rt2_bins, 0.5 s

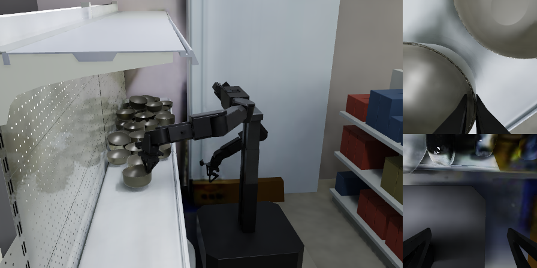R 214 -232 -362, 35 0 -94, 0 -100 1, 99. L 608 491 62, 18 -9 -98, -77 -63 -8, 10. Base. Camera 568 2038 795, -12 -93 -34, -99 13 0

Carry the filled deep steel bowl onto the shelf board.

0 128 128 128 128 128 128 2 127 128 123 128 128 128 255 128 128 128
